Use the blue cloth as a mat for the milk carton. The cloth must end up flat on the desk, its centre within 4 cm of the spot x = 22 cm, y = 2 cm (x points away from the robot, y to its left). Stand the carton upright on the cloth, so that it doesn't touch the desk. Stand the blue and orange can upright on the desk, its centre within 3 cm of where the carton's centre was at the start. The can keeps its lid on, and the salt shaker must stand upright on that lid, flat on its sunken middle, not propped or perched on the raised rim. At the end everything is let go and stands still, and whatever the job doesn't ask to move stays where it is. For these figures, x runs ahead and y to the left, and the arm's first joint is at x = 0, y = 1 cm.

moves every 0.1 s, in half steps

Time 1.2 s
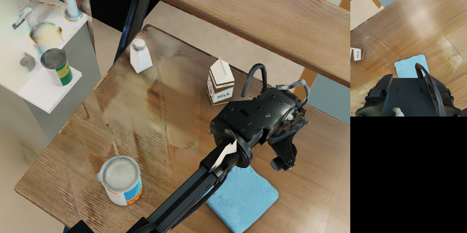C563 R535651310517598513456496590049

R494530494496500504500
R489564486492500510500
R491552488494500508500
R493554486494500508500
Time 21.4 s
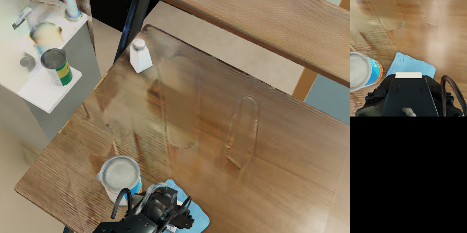C563 R497674293519590540410500543043

R498502498500500502509
R506486510
R506486510504500496500
R504490506
R504492506
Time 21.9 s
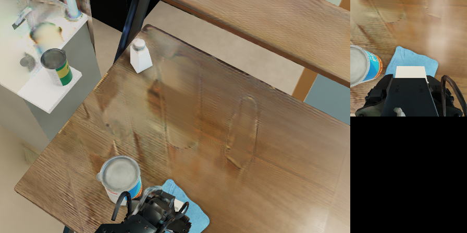C563 R496676292518591538410500543048

R504458504
R502422502
R500416506504500498481
R494430508502496498481
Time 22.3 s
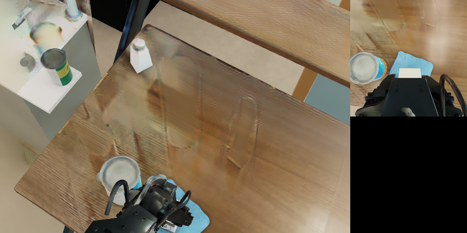C563 R497663293517591538410499543035

R469462519496490498489
R446484537494486500500
R453498528492484500500
R453504528492484500500
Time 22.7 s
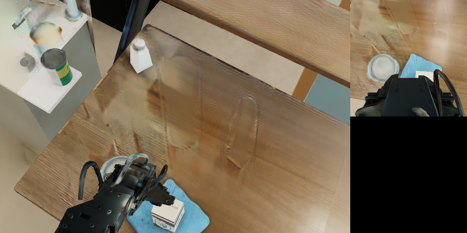C563 R489659298515592537407500537029

R445512533490486502500
R436514539488480503500
R438518535488480503500
R447520531488484501500
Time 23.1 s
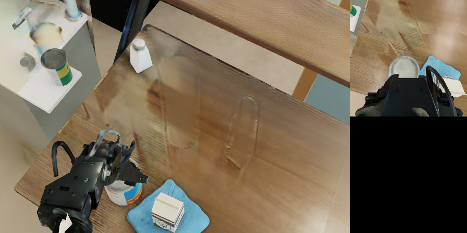C563 R479661304509594534404499529029

R459518524490486500500
R467516520492488500500
R480510509496494500500
R488514505
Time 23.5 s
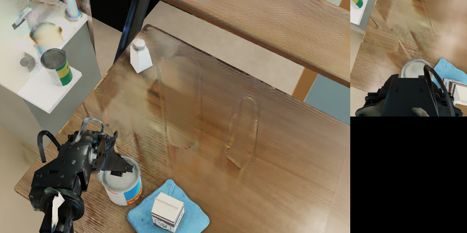C563 R473664308506595530402500522029

R492518504498498500500
R492520504496496500500
R494518504496496500500
R494518502
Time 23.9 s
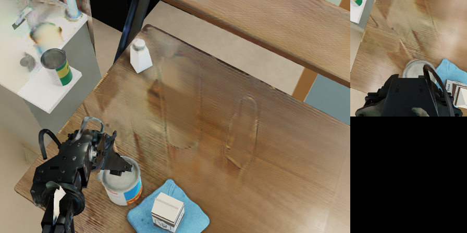C563 R473667309506596528402500521029

R492516502498496500500
R492518502498494498500
R494516500
R494510498
